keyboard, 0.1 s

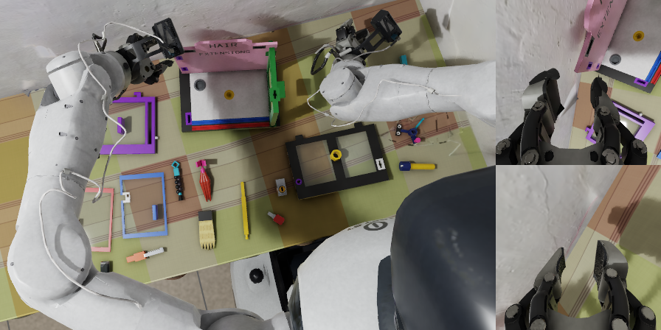R 251 1106 434, 20 52 83, 66 55 -51, 36. L -189 952 320, 42 76 49, 39 34 -86, 36. Camera 1185, -1 100 8, 100 1 0

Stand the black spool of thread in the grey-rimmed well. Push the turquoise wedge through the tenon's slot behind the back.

R> d1 f1
